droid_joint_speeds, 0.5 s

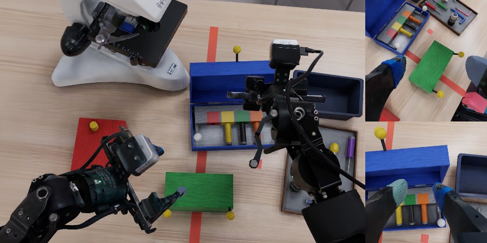R joints 25 18 -29 82 25 -23 -53, 406 -113 144, 65 5 -75, 5 -100 -3, 34. L joints 21 -42 11 125 -40 -26 35, 208 49 199, 42 -73 -54, -82 -56 12, 69. Camera 37 13 890, 35 3 -94, 9 -100 0

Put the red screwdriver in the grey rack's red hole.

[-0.12, 0.17, 0.11, -0.03, 0.14, 0.03, -0.19, 0.69, -0.71, 0.12, 0.48, -0.15, -0.40, 0.03, 0.59, 0.40]
